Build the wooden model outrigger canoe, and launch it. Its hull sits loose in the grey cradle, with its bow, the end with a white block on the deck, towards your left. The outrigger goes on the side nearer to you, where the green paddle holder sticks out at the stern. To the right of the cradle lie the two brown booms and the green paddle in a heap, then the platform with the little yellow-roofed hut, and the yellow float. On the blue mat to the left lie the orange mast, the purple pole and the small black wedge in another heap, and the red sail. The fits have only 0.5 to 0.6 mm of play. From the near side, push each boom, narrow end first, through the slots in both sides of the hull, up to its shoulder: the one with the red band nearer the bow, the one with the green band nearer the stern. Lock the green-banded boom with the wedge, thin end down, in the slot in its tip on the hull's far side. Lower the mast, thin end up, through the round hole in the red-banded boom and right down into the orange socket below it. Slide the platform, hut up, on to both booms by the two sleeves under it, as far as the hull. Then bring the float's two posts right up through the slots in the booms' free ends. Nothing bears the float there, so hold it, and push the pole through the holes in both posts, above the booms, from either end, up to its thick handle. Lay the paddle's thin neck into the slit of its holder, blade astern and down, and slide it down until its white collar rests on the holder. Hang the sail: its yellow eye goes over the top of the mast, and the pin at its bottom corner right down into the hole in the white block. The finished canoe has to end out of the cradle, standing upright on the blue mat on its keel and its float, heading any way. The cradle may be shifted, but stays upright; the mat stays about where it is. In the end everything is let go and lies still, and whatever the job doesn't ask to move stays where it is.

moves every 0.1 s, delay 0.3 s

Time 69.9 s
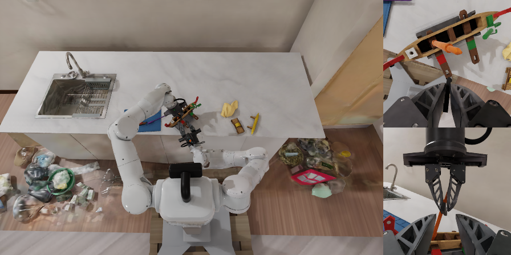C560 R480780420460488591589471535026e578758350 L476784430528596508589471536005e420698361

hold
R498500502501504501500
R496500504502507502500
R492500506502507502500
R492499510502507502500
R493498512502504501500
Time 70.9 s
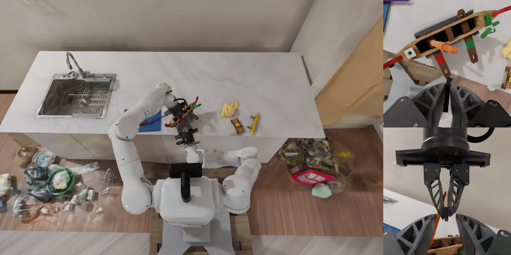C560 R477779426471483594593473524026e569763352 L476784430528596508589471535005e421698361

R500500501500500500474
R499500500500500500487
R499499500500500500495
hold
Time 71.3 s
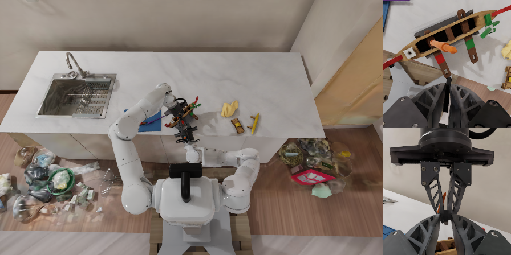C560 R477780427471484594593473524005e569764352 L476784430528596508589471535005e421698361

hold
L500500500500500500514
L500500500500500500513
L500500500500500500510
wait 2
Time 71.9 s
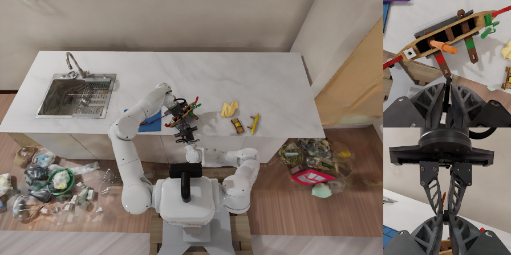C560 R476779427471484594593473524005e569765352 L476784430528596508589471535016e421698361

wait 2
L498495500
L497490499
L493481501502501500500
L490475501503502500500
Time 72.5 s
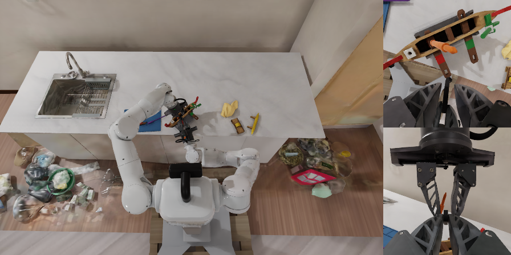C560 R476779427471484594593473524005e569765352 L476784430528596508589471535017e420697360

R501502504498499500495 L488482504506506499533
R502503508496498499495 L488492507509510499533
R504504516491497497495 L489501507510512499520
R505506521488496496495 L490504508511514498500
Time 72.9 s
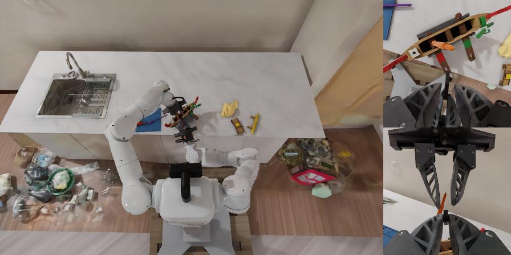C560 R476780428470485594593473525005e569764352 L473776430529595511591469529030e417695358

R507503525487495496495e513487501 L489505507511514497500
R507505527486495496495e512487501 L489507506511513498500
R507504527485495496495 L483507508512513501500
R506504526485495496495 L473505513515515503500e639468490
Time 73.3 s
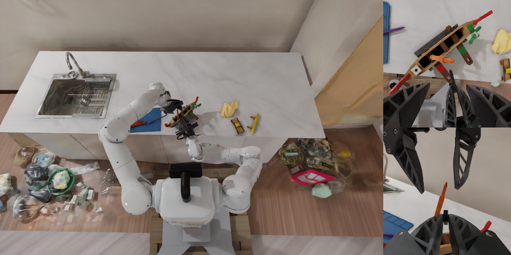C560 R477784435464504593589473536006e573759353 L470778434536591519592462505049e417692356

R505502526486495496495 L463499518518517502500e635499494
R504504525486495495495 L461491521521520502500e609515497
R503504525486495495495 L465487521523523502500e582526501
R502503524486495496495 L471489516522524502500e553531505
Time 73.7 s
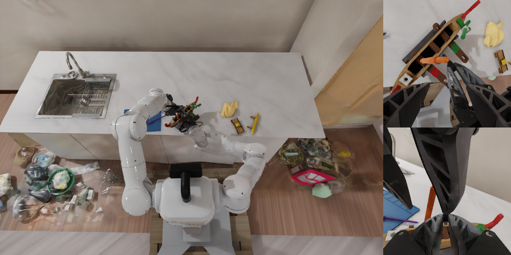C560 R478788444457528586584478550006e575753355 L471786434542588522591459491049e439684356

R501503524485495496495 L478498511518522502500e525530509
R501504525485494496495 L482511509512516502500
R501503525486494496495 L490513512511514500500
R502504525485495495495 L493512513511514499500
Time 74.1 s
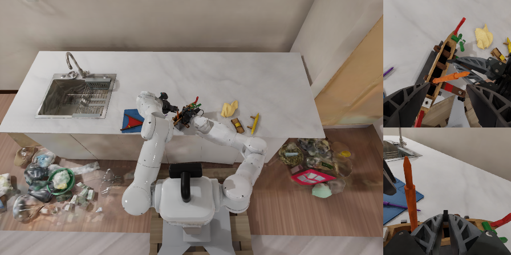C560 R478792452453550572578485561006e572747360 L462783441550580533583466455049e459691358

R501504524486495495495 L493512513511514499500e492528513
R500503524487495495495e459484517 L493512513511514498500e490531513
R501503518491497496495 L492514512511514499500
R499501513494499498495 L492514512511514499500
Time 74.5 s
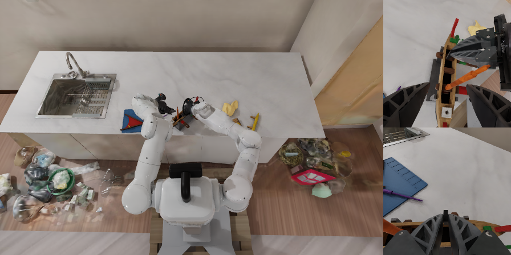C560 R478795460450568554571495571005e562740366 L460787446559573534570475433049e456701363

R500501506497499499495 L494512512511514499500
R500499504 L494511511510512499500e485532507
R500500501 L496508508507508499500e492528504
L495510505505507501500
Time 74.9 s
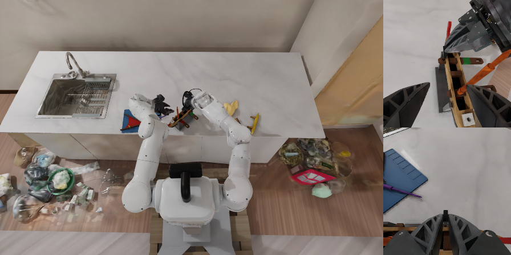C560 R478796465451575545568500573006e552736370 L458792451567567533554486417049e450712367

L495506506505507500500
L496505506505507500500
L497505505505506500500e488521501
L498504503504504500500e494516500
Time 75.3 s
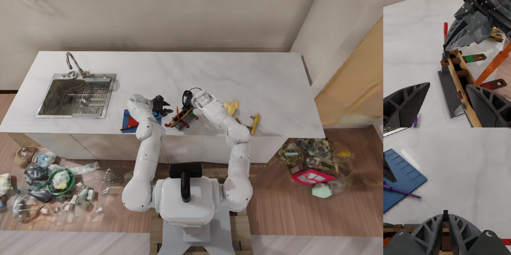C560 R478796465451575545568500573006e551736370 L457794454572563531545493411049e445721369

L496507501503504501500
L496504504504505500500
L497503503502503500500
L499502501
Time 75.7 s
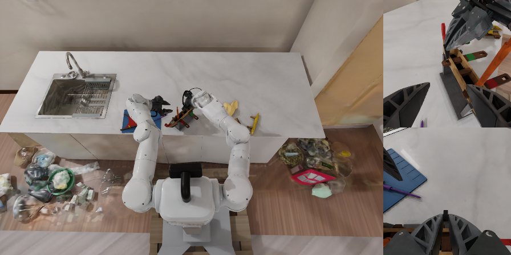C560 R478796465451575545568500573006e551736370 L457796456574561530538498408049e440727369

hold
hold
hold
hold
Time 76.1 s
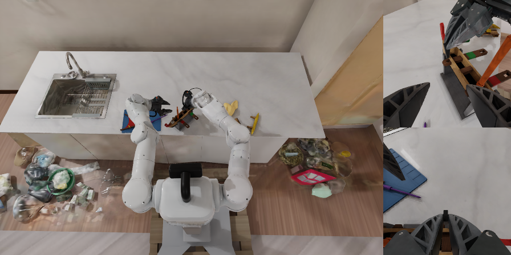C560 R478796466451575545568500573006e551736370 L456796456575560528536500407049e437730369

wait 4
R501501500
R501503499499501501495
R501506499
R502508499
R502509499
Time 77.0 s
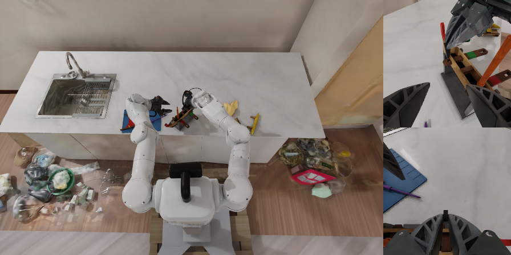C560 R478796466451575545568500573006e551736370 L456796456575560529536500407049e437730369

R501509499
R501510499
R501510499
R501510499
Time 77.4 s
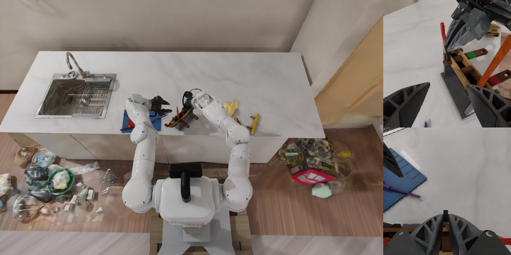C560 R478799465451574545568501573006e551737370 L456796456575560529536500407049e437730369

R501510499
R501509498
R501510498
R501510499
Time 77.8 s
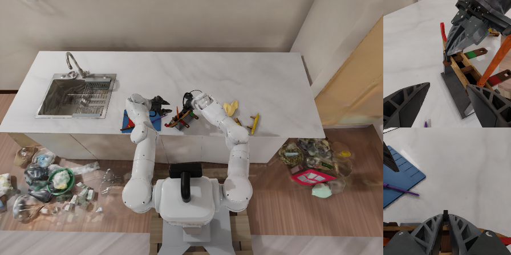C560 R479802465451574545568501573006e550738370 L456796456575560529536500407049e437730369

R501510499
R501506499
R501504499
R500500500
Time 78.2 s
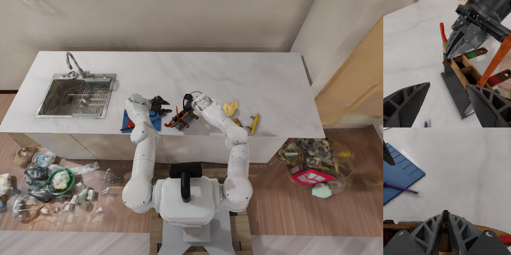C560 R479805465451574545568501573006e550739369 L456796456575560529536500407049e437730369

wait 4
R500500500500500500515
R500500500500500500515
R500500500500500500512
hold
hold
